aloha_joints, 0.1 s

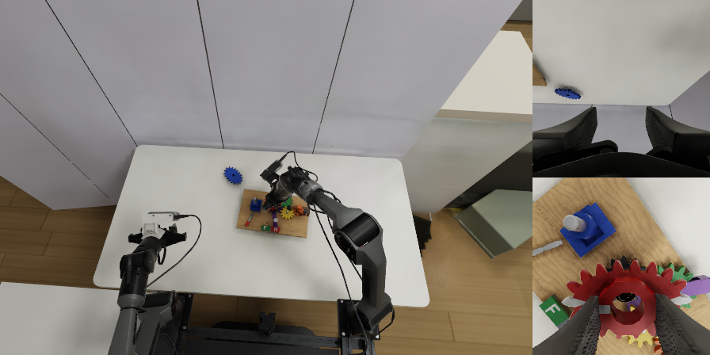R joints 40 118 -90 0 51 -13, 371 -24 114, 17 19 -97, 74 -67 0, 38. L joints 11 43 -24 -6 33 9, 220 325 186, 68 5 -73, -6 100 1, 53. Camera -95 6 1091, 49 0 -87, 3 -100 1
[0.191, 0.742, -0.419, -0.100, 0.583, 0.162, 0.54, 0.694, 2.054, -1.562, 0.007, 0.895, -0.228, 0.38]

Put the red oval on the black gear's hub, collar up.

[0.191, 0.742, -0.419, -0.100, 0.583, 0.162, 0.54, 0.693, 2.066, -1.548, 0.013, 0.871, -0.247, 0.00]
